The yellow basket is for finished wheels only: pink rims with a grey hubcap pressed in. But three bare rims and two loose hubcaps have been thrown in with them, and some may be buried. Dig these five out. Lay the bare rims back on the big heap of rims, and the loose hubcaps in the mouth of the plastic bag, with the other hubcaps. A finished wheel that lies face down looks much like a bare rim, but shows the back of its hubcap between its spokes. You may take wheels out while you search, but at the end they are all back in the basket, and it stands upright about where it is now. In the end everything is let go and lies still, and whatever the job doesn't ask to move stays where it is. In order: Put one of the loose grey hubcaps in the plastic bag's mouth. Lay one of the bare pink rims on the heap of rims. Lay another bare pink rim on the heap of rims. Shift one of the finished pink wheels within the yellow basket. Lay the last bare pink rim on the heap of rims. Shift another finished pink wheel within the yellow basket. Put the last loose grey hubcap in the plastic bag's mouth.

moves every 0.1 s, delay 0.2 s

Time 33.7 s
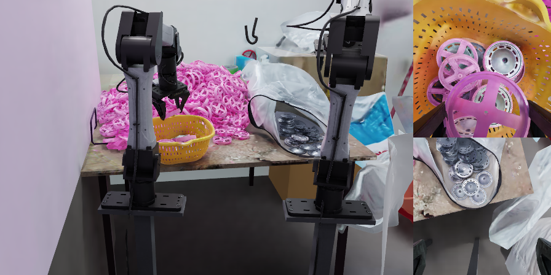C522 R595565533509590543599495490098 L474606559498598520576489564065

L481487548518505517500
L484487542515504514500
L483486547517505515500
L482484551518505516500
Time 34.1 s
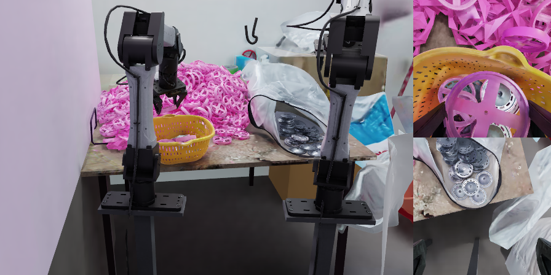C522 R595565533509590543599495490098 L471605569487594531581492558065

L484484544516504514500
L483486549517504514500
L481488552518504515500
L482488548517503513500
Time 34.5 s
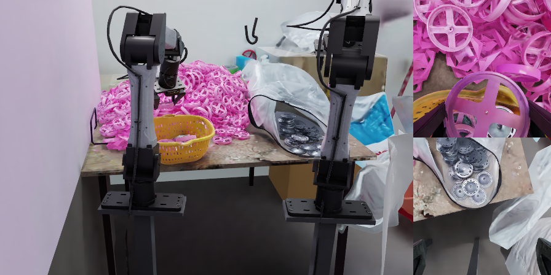C522 R595565533509590543599495490098 L468604578478589541585497552065

L484498545515502511500
L483505541514501509500
L485513533512499507500
L487520522509498505500
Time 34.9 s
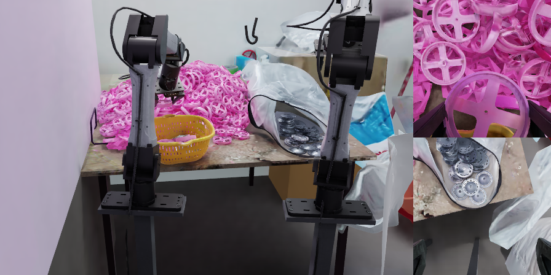C522 R595565533509590543599495490098 L466606588473582550588501547065

L483520514507496505500
L478516513507494505500
L486514514507496503500
L496514513507499501500
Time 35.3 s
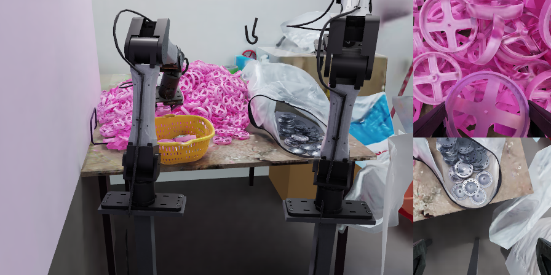C522 R595565533509590543599495490098 L464614591470580553589503546065

L500508512507500501500
L500502511506499501500
L498501509504499500514
L498501508503499500512
